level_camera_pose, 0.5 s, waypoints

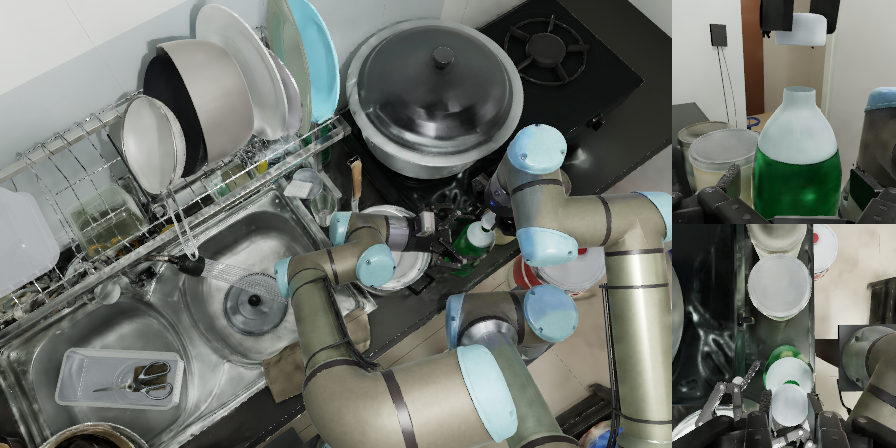R 309 961 379, 7 100 5, 56 0 -83, 31. L 305 1082 380, 96 27 2, 2 0 -100, 88. Camera 1264, 0 93 36, 100 0 0
R577740345507600505556500417031 L576770345596527502502500400088

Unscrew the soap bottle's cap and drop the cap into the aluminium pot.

R577740345507600505556500417000 L524770341576551541542511410088
